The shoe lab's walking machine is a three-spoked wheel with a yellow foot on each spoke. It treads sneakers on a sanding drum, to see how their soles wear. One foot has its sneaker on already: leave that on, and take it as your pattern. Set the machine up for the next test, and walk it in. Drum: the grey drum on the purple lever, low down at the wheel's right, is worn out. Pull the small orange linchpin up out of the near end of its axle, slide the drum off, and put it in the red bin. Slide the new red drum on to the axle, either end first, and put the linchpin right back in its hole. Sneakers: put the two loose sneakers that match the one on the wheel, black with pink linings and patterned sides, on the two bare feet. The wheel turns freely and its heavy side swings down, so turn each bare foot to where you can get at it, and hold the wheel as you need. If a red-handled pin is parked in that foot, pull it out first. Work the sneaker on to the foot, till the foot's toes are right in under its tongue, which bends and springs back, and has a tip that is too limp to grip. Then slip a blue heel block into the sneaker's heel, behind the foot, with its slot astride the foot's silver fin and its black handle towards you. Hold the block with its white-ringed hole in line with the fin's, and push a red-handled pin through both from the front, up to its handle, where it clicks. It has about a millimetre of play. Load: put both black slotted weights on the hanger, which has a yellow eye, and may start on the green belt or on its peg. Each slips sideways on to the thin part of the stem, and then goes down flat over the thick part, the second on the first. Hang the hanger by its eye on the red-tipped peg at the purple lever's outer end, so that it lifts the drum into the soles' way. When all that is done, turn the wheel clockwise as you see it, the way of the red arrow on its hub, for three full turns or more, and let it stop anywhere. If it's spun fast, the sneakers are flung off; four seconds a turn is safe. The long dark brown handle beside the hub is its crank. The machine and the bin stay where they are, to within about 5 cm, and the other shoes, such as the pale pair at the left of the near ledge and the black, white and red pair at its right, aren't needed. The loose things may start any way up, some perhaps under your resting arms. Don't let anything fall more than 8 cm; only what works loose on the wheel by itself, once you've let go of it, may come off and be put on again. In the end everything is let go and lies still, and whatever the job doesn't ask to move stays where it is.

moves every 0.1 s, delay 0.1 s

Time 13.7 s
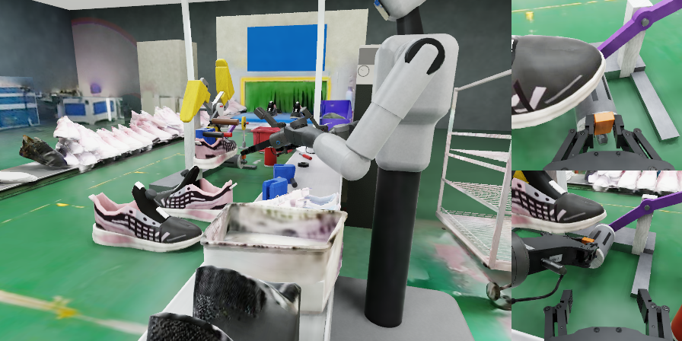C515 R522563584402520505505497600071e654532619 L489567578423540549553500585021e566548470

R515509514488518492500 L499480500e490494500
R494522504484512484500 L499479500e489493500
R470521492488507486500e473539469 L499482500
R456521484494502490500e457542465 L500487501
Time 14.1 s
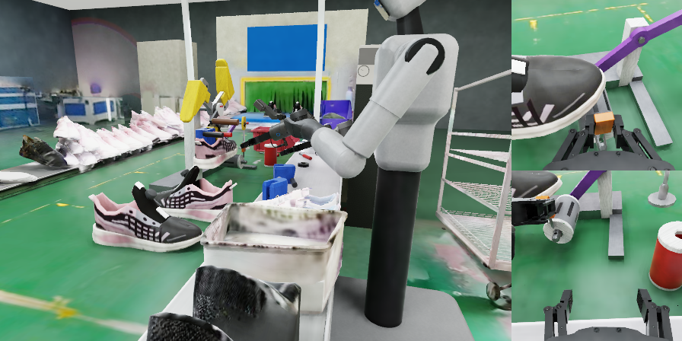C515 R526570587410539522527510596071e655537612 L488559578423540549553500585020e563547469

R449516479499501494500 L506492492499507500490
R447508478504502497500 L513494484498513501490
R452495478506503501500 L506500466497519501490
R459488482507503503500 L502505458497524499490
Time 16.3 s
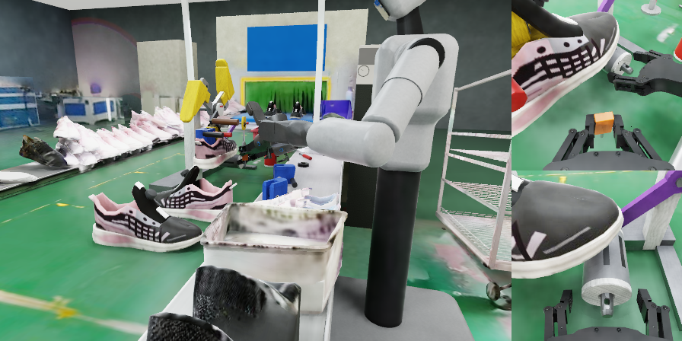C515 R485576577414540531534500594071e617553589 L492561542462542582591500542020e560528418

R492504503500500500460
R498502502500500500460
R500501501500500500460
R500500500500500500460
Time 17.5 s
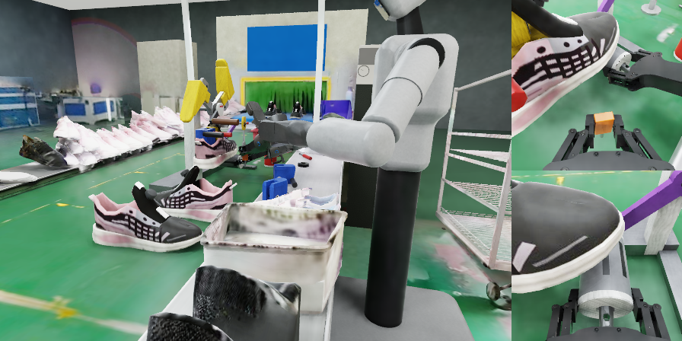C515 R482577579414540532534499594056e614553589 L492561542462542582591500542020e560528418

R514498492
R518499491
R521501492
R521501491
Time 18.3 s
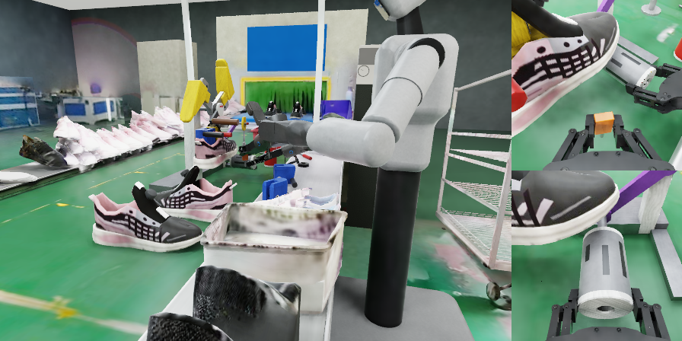C515 R496577573414540532535499594056e625555589 L492561542462542582591500542020e560528418

R520500491e519502495
R521500491e520502494
R521501492
R521500492
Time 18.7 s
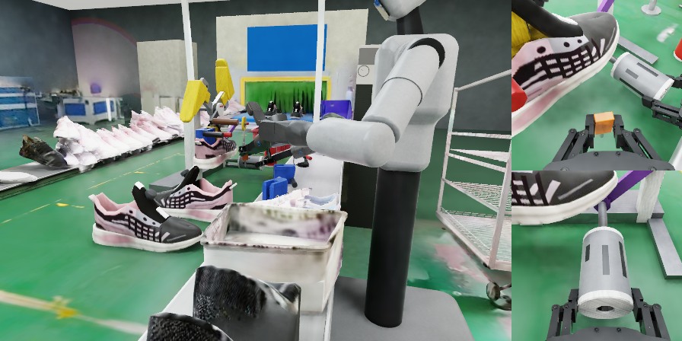C515 R504577570414540532534499594056e632555588 L492561542462542582591500542021e560528418

R526499491
R530498489
R526486507501501500490
R520474525502503500490
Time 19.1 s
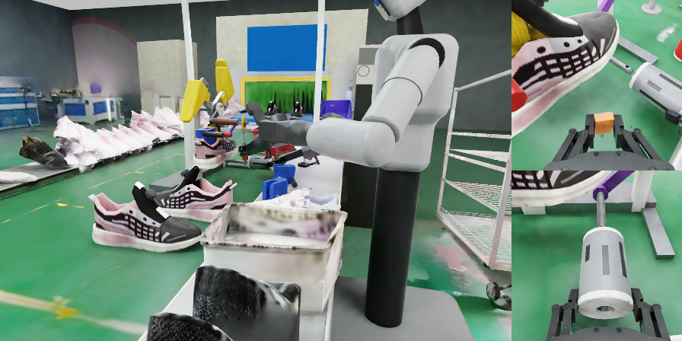C515 R515576568414540532535499594056e640554589 L492561542462542582591500542021e560528418

R514464542503505501490e519493510
R511463546504504500490e518493509
R508467552503503500490
R505471554502503501490
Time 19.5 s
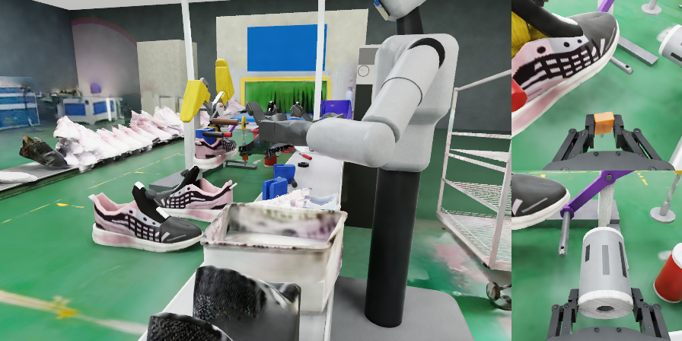C515 R520563584416539538539495592056e647551595 L492561542462542582591500542021e560528418

R503476558503502501490
R501479559
R500482562e511485521
R500483562502501499490e509486517
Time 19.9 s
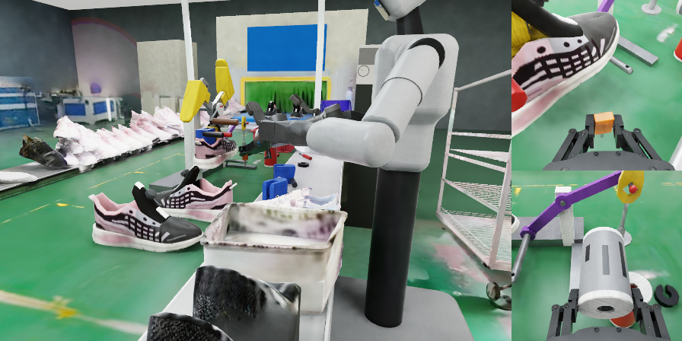C515 R520554606416538539540493591056e651545605 L492561542462542582591500542021e560528418

R501487563501501498490
R501487564500500498490
R503488564500500497490
R504488564500500497490
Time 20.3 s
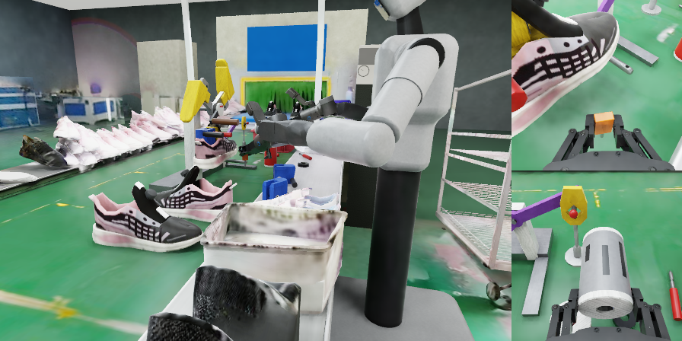C515 R520549634417541538538493592056e653537614 L492561542462542582591500542021e560528418

R506488563500500497490
R508489564499500496490e499482517
R510489563498500495490e497481517
R511487563498500495490
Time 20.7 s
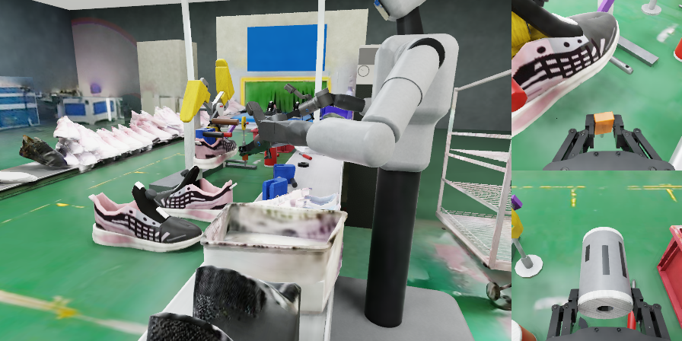C515 R522546655419547535536493593056e654529622 L492561542462542582591500542021e560528418

R513488562498499494490
R515491562497500494490
R518494561497500494490
R521497560496499493490
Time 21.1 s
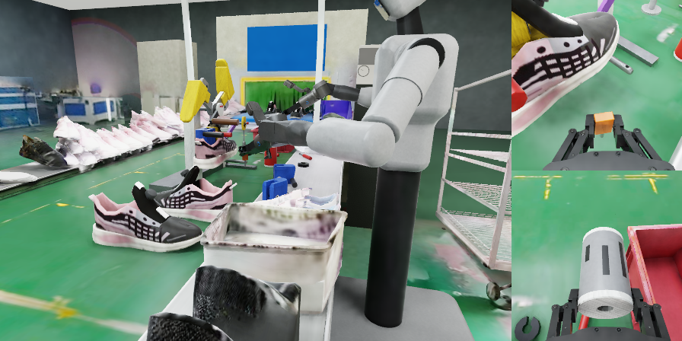C515 R527543679423555531533494594056e652517630 L492561542462542582591500542021e560528418

R523505558496498492490
R525511556495497492490e482469515
R524517547495498492490e478486510
R521517540496498494490
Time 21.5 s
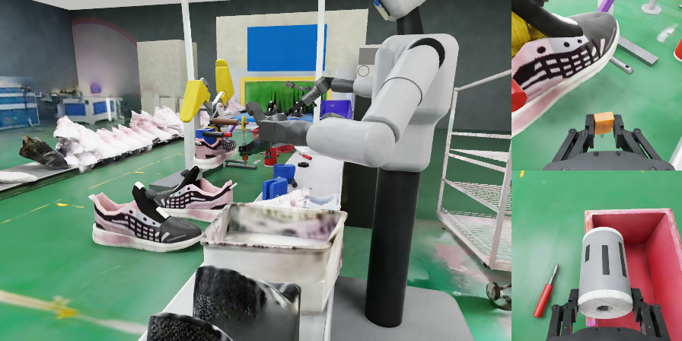C515 R536547701428566523528498596056e647504637 L492561542462542582591500542021e560528418

R513511527497498497490
R509507519497500499490
R503502509
R501500504
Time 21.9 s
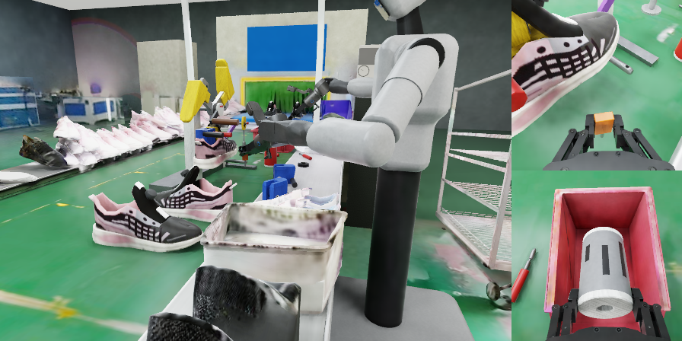C515 R541552711431570518526500597056e639504639 L492561542462542582591500542021e560528418

R499498500
hold
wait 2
R497511500
R495522500
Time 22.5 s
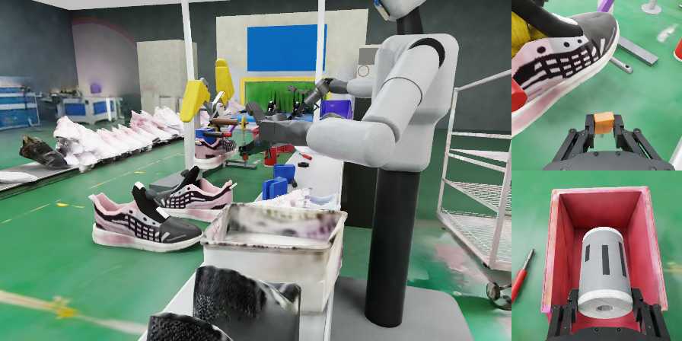C515 R541552712431570518526500597056e637504638 L492561542462542582591500542021e560528418

R493535500499499501490
R492539502500499502490
R492536502
R492528502
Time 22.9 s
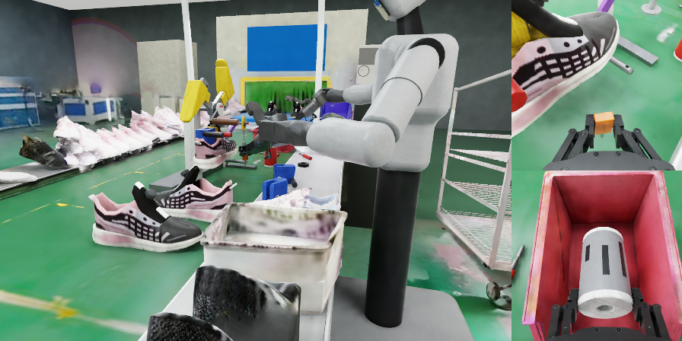C515 R538566712430569517524500597056e632510637 L492561542462542582591500542021e560528418

R493517502
R495513501
R498506501
hold
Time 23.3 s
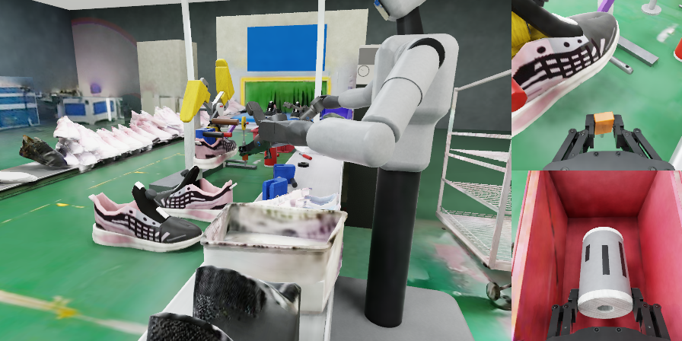C515 R536574712430569517525501597056e626513636 L492561542462542582591500542021e560528418

hold
hold
hold
R500499500500500501514
R500499500500500501510
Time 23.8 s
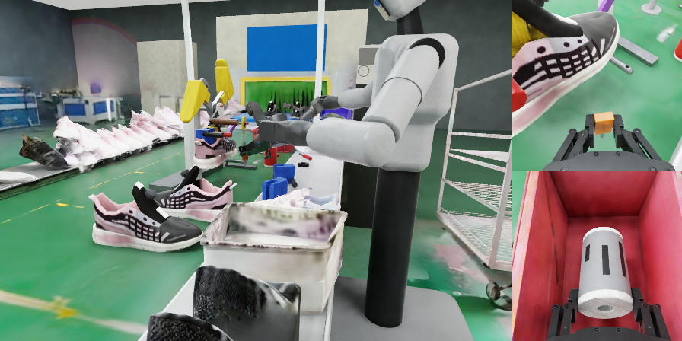C515 R535574712429569517525501597056e625513636 L492561542462542582591500542021e560528418

R501500501500501500508
hold
R502502500
R502502500
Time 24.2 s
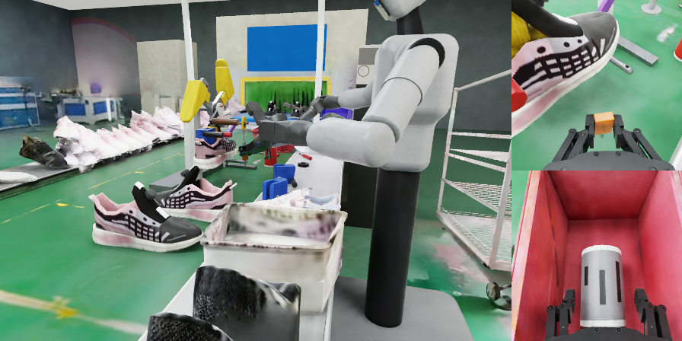C515 R535573713429568518525501597065e626513636 L492561542462542582591500542020e560528418

R504491499
R507479499
R511466499500500498500
R512460497
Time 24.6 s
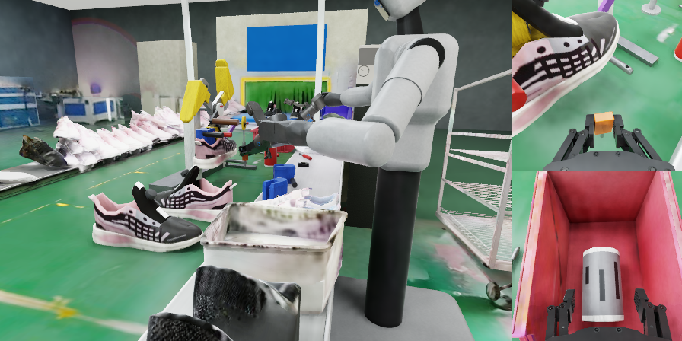C515 R537567712429569518526502597065e630511637 L492561542462542582591500542020e560528418

R508461492503496498500
R506468487504492498500
R500479475506484498500
R495487468510479499500
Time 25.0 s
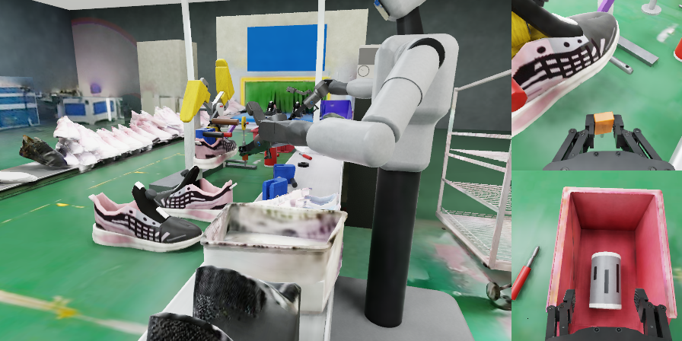C515 R539550707428569513513495599065e639503639 L492561542462542582591500542020e560528418

R493495464512476498500
R493498462512475498500
R493498464513476499500
R493499464514477499500
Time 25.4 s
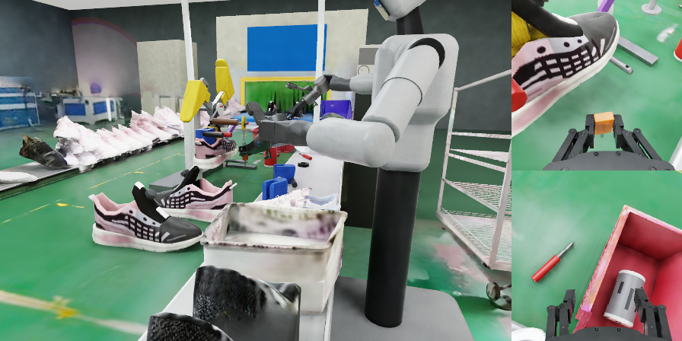C515 R536547693426567501482479596065e643499639 L492561542462542582591500542020e560528418

R492500464515477499500e506496499
R491500465516477500500e505498499
R490499466516478502500
R491499468517478502500
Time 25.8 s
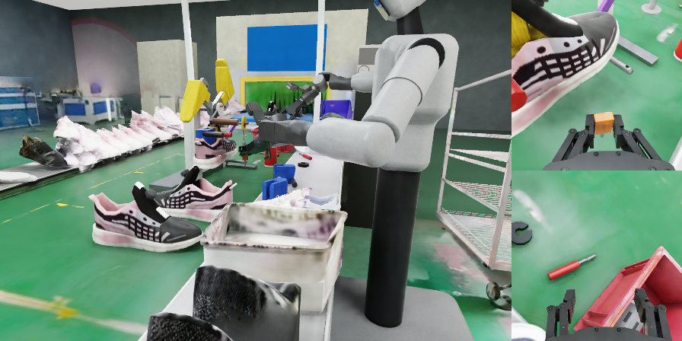C515 R532546679427567492453458577065e645496639 L492561542462542582591500542020e560528418

R491501469517478502500
R491502470517479502500
R491502471517479502505
R490501472518479503505
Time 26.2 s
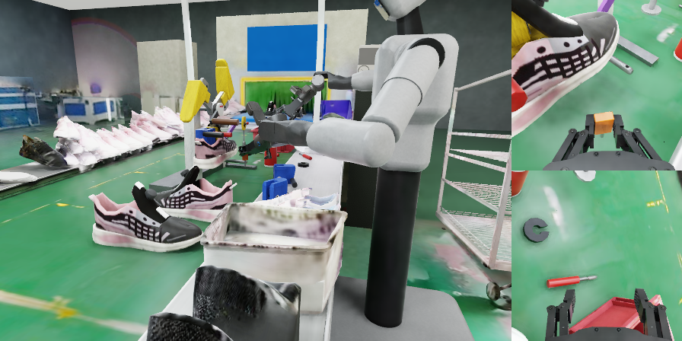C515 R528545667428568486435439545065e646495639 L492561542462542582591500542020e560528418

R489502473517479504500
R490503473517479503500
R490503475517480504500
R490503475517479505500
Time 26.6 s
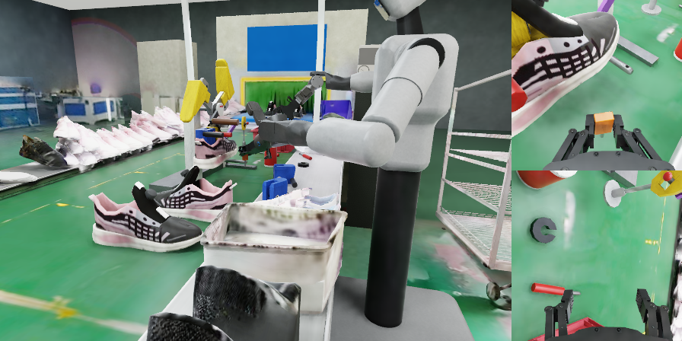C515 R524546656429568482430429505069e645497639 L492561542462542582591500542020e560528418

R491505477517479504500
R491504478517479504500
R491504479517479505500
R492504480517480505500
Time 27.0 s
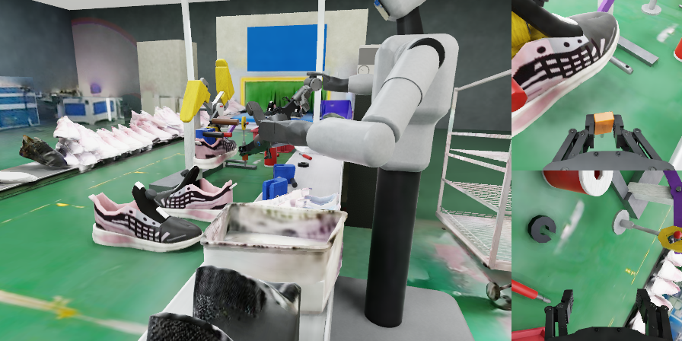C515 R521547648431569479440428465069e642501639 L492561542462542582591500542020e560528418

R493505481517480504500e491517497
R493505481517479504500e490518497
R493504482516479504500
R494504483517479504500
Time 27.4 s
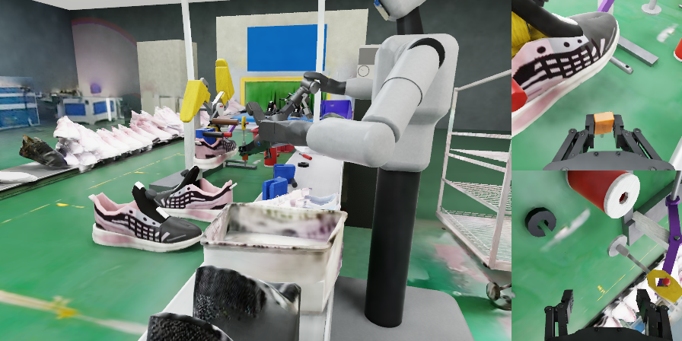C515 R519550640434571476460440431069e639507638 L492561542462542582591500542020e560528418

R494504483517479504500
R496504482516479503500
R497504483516478502500e493488504
R499505482516478500500e493482506
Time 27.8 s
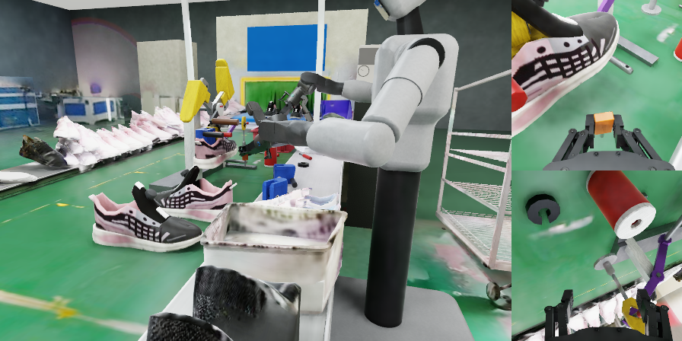C515 R517552634438574474489459409069e635509637 L492561542462542582591500542020e560528418

R503505484517478498500
R503504481516478498500
R504502480516478496500
R506502478516478494500
